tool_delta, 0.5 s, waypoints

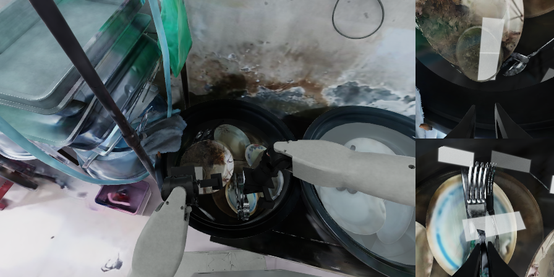R 139 730 199, -34 90 -26, -94 -35 2, 8. L -66 628 198, -4 92 38, 12 38 -92, 19. Base. Head -3 60. Camera 1507, 0 87 49, 100 0 0

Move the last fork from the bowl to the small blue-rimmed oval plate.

R501500501500500500492 L477502434510511500501 B500500500 E501500
